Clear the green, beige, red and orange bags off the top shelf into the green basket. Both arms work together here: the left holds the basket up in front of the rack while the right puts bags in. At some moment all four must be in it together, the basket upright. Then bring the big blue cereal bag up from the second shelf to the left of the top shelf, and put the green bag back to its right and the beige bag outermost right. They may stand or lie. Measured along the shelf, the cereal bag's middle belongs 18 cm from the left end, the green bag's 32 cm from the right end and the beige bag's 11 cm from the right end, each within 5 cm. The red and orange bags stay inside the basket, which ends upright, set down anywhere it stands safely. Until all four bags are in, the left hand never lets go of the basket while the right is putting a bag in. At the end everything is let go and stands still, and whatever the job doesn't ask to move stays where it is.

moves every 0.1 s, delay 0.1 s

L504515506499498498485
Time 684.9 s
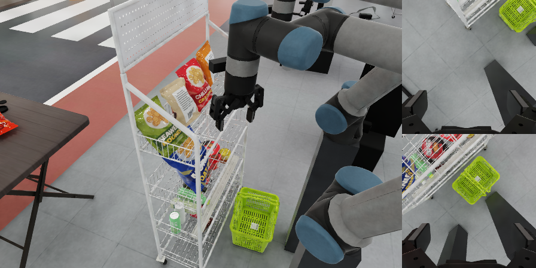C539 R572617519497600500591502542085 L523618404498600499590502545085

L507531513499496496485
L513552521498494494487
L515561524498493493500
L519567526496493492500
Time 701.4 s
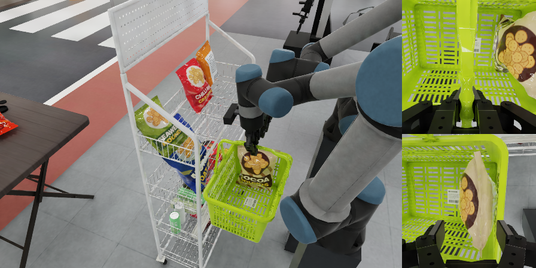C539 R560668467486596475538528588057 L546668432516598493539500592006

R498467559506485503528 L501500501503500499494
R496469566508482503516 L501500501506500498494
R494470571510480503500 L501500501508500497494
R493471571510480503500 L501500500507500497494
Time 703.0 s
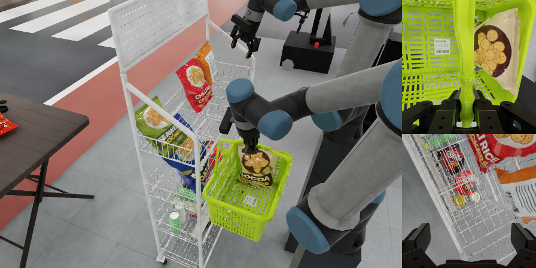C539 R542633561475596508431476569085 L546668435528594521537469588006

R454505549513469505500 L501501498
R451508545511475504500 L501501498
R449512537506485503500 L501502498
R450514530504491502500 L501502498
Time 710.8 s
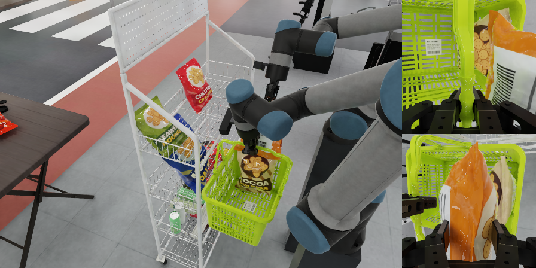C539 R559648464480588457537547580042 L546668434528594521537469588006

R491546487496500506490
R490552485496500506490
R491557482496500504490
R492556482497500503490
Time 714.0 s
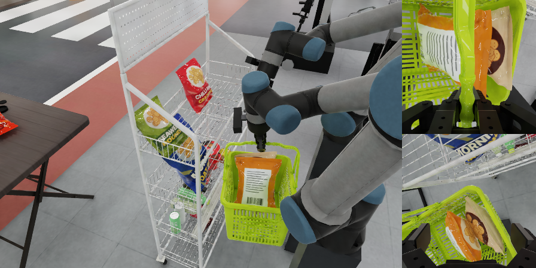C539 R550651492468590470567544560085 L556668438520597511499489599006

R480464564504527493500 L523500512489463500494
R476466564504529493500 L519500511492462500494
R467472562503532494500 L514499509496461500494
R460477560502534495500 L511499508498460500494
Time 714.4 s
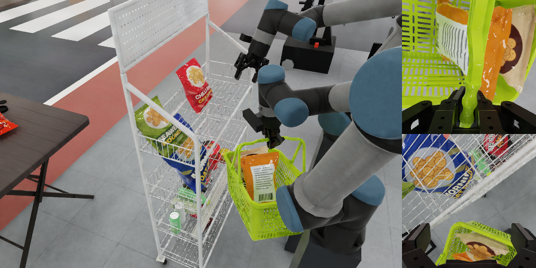C539 R543640511467593484585536538085 L562668442516598508458500591006

R451486554501537497500 L509499507500461500494
R445491550501539497500 L509500507500461500494
R441497544501538498500 L507500505500461500494
R439499541501537499500 L504500503500460500494
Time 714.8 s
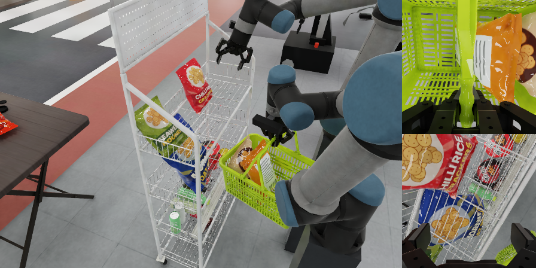C539 R525635531468595500595532495085 L566668444511599513419501559006

R441504536501530500500 L499499500501460500494
R442506534500524500500 L496499498501460501494
R447510529500513500500 L493499496500461501494
R449512526500508500500 L493500495500461500494
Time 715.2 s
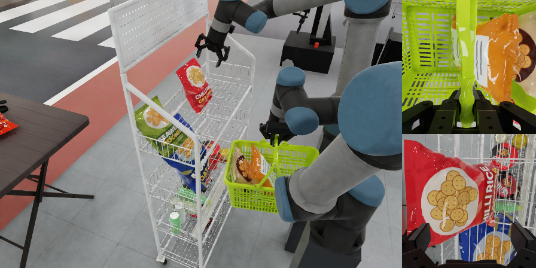C539 R504637544471595512587531462085 L565668444502599517401500512006

R460512519 L491500494500461499494
R467509515 L490500493501460499494
R483505507 L486499492503461497494
R492502503 L483499490505461495494
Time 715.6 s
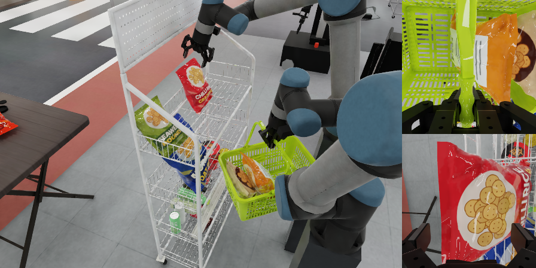C539 R489641551472595513585531458085 L561668441494598517410502456006

L477499488509463492494
L473499487511463490494
L472499487512466490494
L474499488512469490494
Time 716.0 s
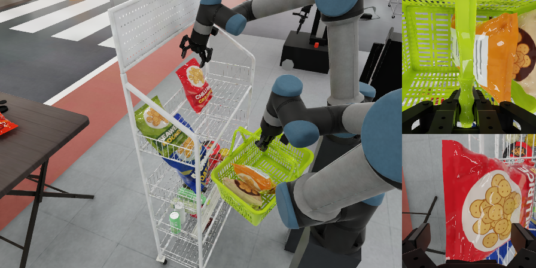C539 R489641551472595513585531458085 L552668437496596526440519422006

L480500491509476492494
L484500493507482494494
L492500497503491497494
L497500499502496499494
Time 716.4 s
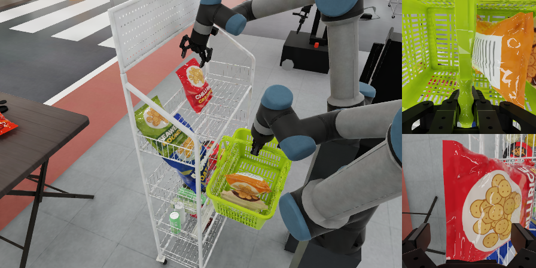C539 R489641551472595513585531458085 L546668434496594534462530413006

hold
hold
hold
hold
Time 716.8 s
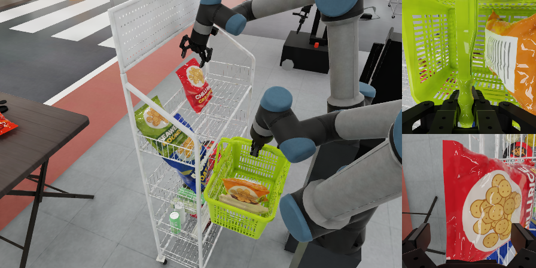C539 R489641551472595513585531458085 L546668434496594535464531412006

hold
hold
hold
hold
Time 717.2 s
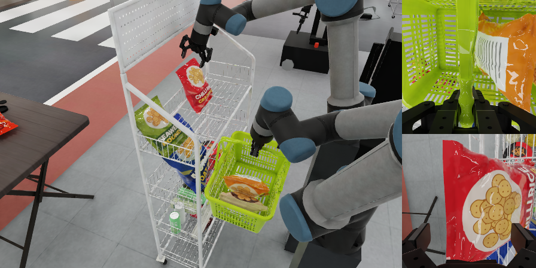C539 R489641551472595513585531458085 L546668434496594535464531412005

hold
hold
hold
hold
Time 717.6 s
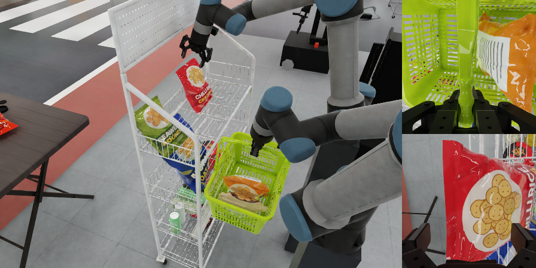C539 R489641551472595513585531458085 L546668434496594535464531412005

hold
hold
R498512503
R496523505
R495531507
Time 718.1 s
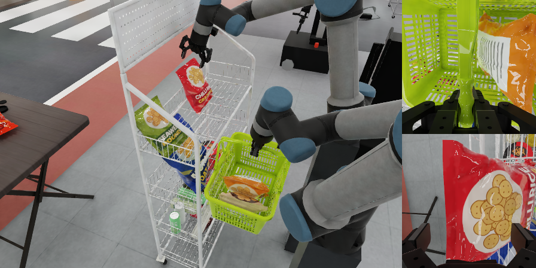C539 R489643551472595514585531458085 L546668434496594535464531412005

R496530507
R499520505
R501509502
R511497496498499496500
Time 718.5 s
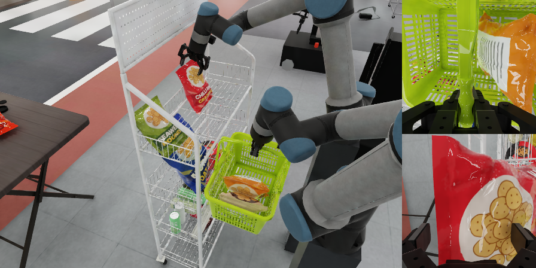C539 R487652553472595514585531458085 L546668434496594535464531412005

R520491492496499492500
R526486490495499489500
R525484491495500489500
R523485492495500489500
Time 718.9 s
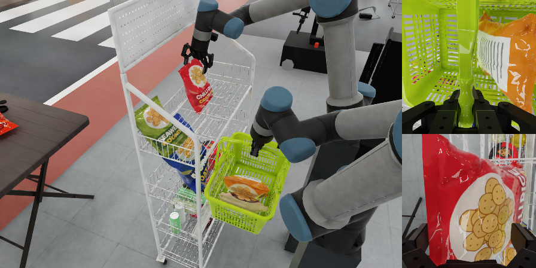C539 R495648549484598508589518458085 L546668434496594535464531412005

R521486492496500490500
R524490490496500491487
R529493488496500491487
R524503490497500493479
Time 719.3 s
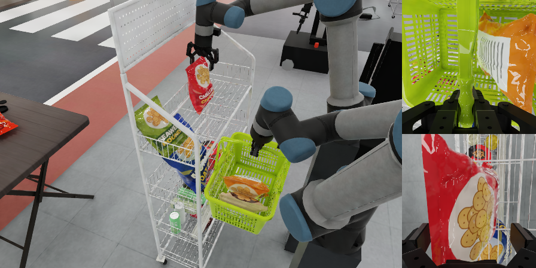C539 R503645545496600502590504457072 L546668434496594535464531412005

R516511495498500496490
R506511499499501499491
R503505500
R502501500500500500460
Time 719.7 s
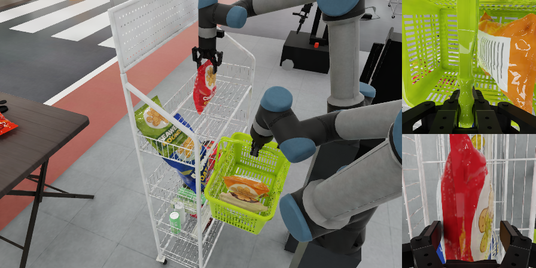C539 R507648544500600500590500457062 L546668434496594535464531412005

R502500500500500500460
R502500500500500500460
R501500500500500500460
R501500500500500500460
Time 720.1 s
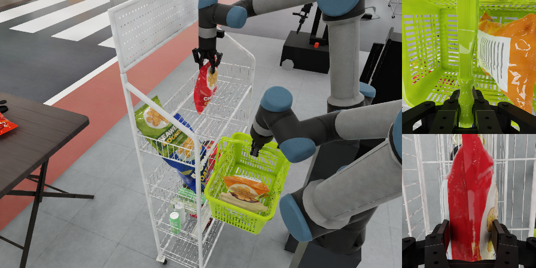C539 R507648544500600500590500457042 L546668434496594535464531412005

R501500500500500500460
R501500500500500500460
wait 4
R508487497
R514474494
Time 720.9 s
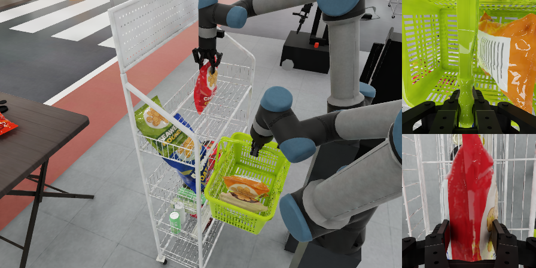C539 R507647544500600500590500457042 L546668434496594535464531412005

R528468484500495500490
R536473476500491500490
R545484461499478501490
R546493451499469502490
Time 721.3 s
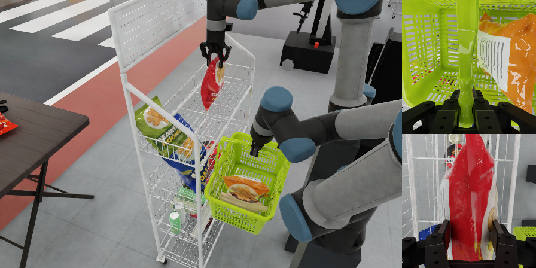C539 R517638537500600500593500464041 L546668434496594535464531412005

R547499441499461503490
R546500438500461503490
R542501435499461503490
R538502433499461503490
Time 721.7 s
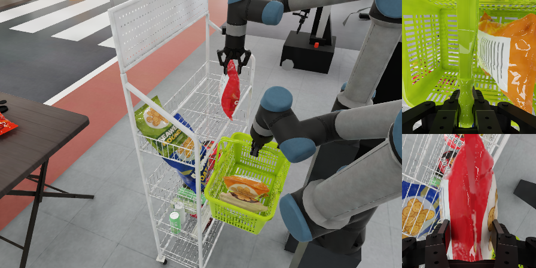C539 R534637517498600498599503510041 L546668434496594535464531412005

R532503430499462503490
R530505428499463502490
R527506427499463502490
R527506427499463502490
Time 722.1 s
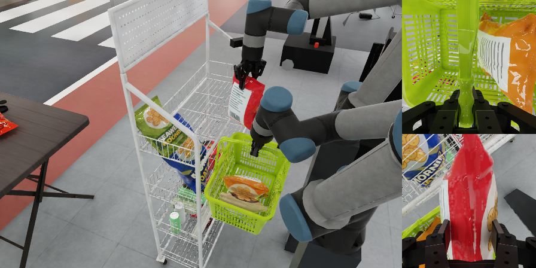C539 R546639491496600495584506555041 L546668434496594535464531412005

R526505430499465503490
R525505434499468502490
R519504449499475502490
R514503461500481501490
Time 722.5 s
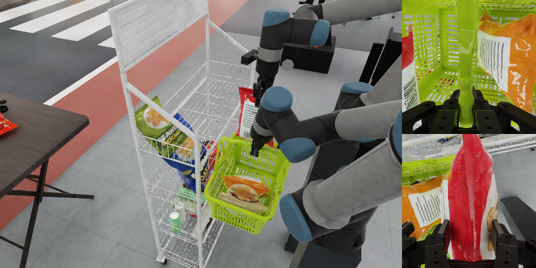C539 R555641467496600493553508584041 L546668434496594535464531412005

R507501481500490501490
R503500491500496501490
hold
hold
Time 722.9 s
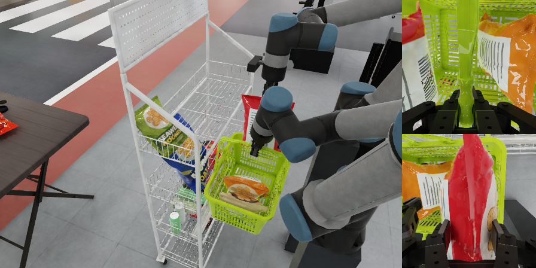C539 R558641460496600492542509590041 L546668434496594535464531412005

hold
hold
R499515501
R499531502501499500490
R499549503502499501490
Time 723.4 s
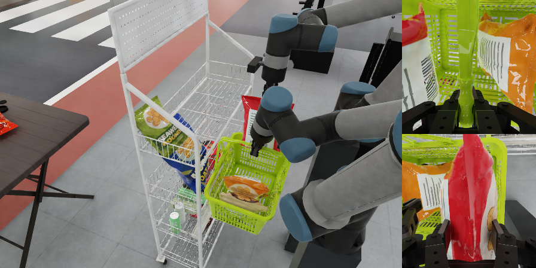C539 R558646460496600492542509590041 L546668434496594535464531412005

R500555503503499501490
R500559503503500501490
R500559503503500501490
R499555503
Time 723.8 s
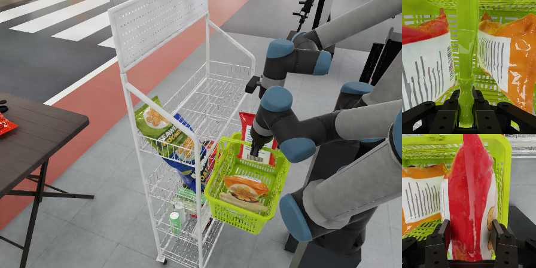C539 R557666461494600496541506591041 L546668434496594535464531412005

R500551503502499500490
R499543502
R500539502502500499490
R499532502
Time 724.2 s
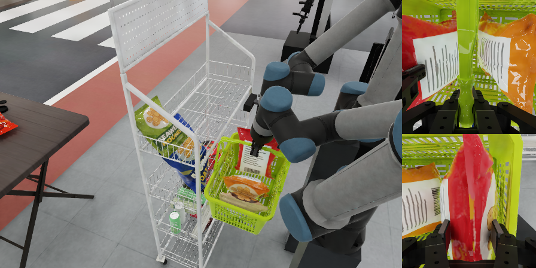C539 R557683462493600498540505591041 L546668434496594535464531412005

R500528502
R500516501
R501507501
R501501501501500500515
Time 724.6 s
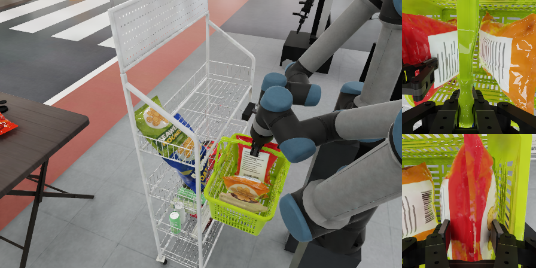C539 R557689462494600498541504591041 L546668434496594535464531412005

R501500501501500500515
R500500500501500500515
R500500500500500500510
R501485500
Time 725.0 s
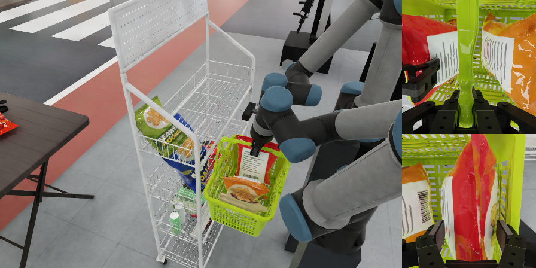C539 R557689462494600499541503591055 L546668434496594535464531412005

R501468500499500500500
R502452503497500501500
R503448505496500502500
R502447511494501503529
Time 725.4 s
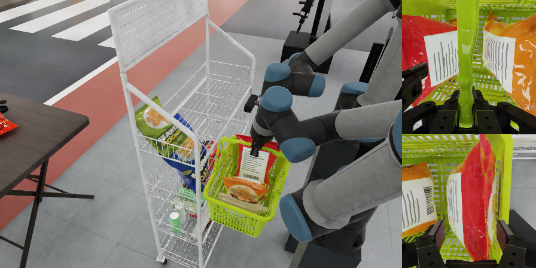C539 R558678462493600497541505591056 L546668434496594535464531412005

R500448514493503503529
R485452523491513503527
R471455527491522501515
R456457533490532500500
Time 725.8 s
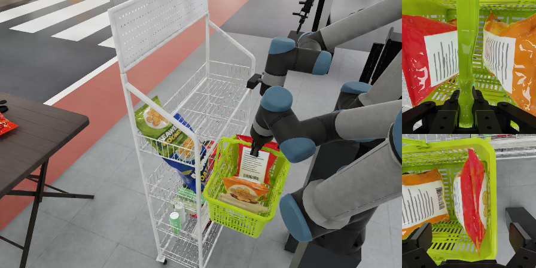C539 R555659469489599487552517584085 L546668434496594535464531412005

R451457534489535499500
R444459533489538499500
R440462529489538499500
R433470518489538498500
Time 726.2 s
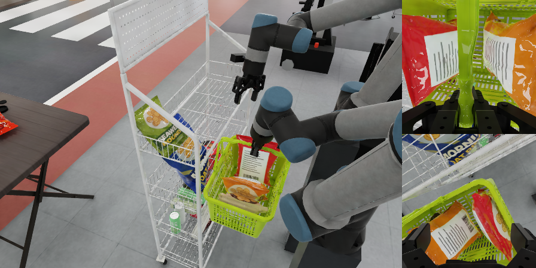C539 R539646479484597481580524555085 L546668434496594535464531412005

R430477509489537498500
R426488496490534498500
R426494489492531499500
R426500481492528499500
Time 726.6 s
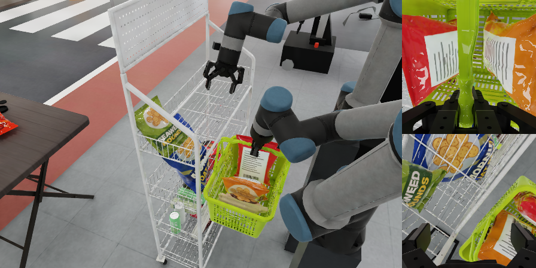C539 R513638482476595478596527510085 L546668434496594535464531412005

R427502479492528499500
R427504478492527498500
R427504479493526498500
R430506486494521499500
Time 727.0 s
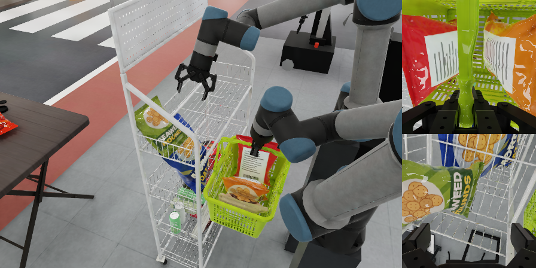C539 R487639475470593478593524474085 L546668434496594535464531412005

R432508492495518499500
R438512502497511500500
R442513506499507500500
R456513510
